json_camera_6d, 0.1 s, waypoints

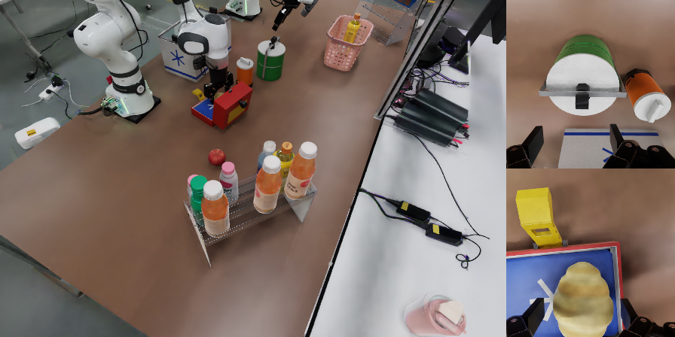R -149 -314 1240, -5 59 81, 69 -56 45, 84. L 112 -646 1246, -37 38 85, -43 73 -52, 76. Camera 877, 5 -59 -81
{"right": {"position": [-0.149, -0.314, 1.240], "rotation": [-0.720, -0.581, 0.380, 0.693, -0.564, 0.450], "gripper": 0.084}, "left": {"position": [0.112, -0.646, 1.246], "rotation": [0.820, 0.562, 0.109, -0.433, 0.734, -0.523], "gripper": 0.076}}

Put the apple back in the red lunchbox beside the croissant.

{"right": {"position": [-0.149, -0.349, 1.193], "rotation": [-0.731, -0.573, 0.371, 0.680, -0.570, 0.461], "gripper": 0.084}, "left": {"position": [0.115, -0.657, 1.225], "rotation": [0.816, 0.567, 0.113, -0.434, 0.730, -0.527], "gripper": 0.080}}
